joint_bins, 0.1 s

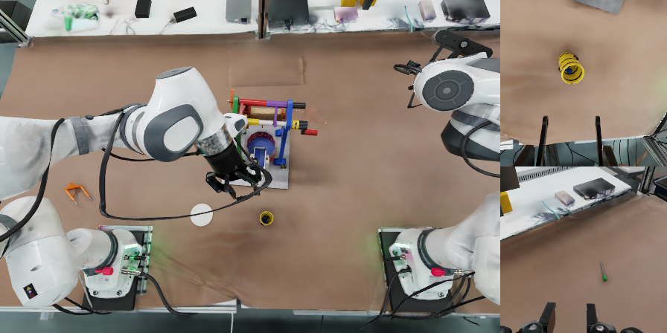R joints 67 -40 -37 -151 -81 109 107, 471 -469 332, 63 -46 -63, -58 -82 2, 28. L joints -59 -13 1 -137 -42 121 -43, 143 58 275, -43 -33 -84, 21 -94 26, 57. Camera -10 28 930, 33 2 -94, 0 -100 -3

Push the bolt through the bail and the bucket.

126 129 123 128 124 132 127 85 128 130 127 127 124 130 124 48
